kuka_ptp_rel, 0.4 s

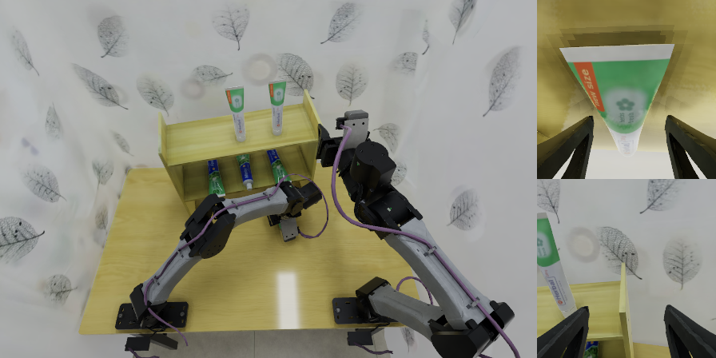R joints 30 55 65 -11 20 4, 318 -193 445, 99 17 -3, 17 -98 -6, 59. L joints -58 142 117 -60 -26 103, 326 -68 24, 41 17 -90, -35 94 2, 59. Camera -183 -42 959, 57 1 -82, -2 -100 -2

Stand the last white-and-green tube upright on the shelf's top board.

R: GRIP(60.0)
L: PTP_REL {A1 -0.04, A2 -0.09, A3 -0.10, A4 -0.05, A5 0.00, A6 -0.05}
L: GRIP(59.6)
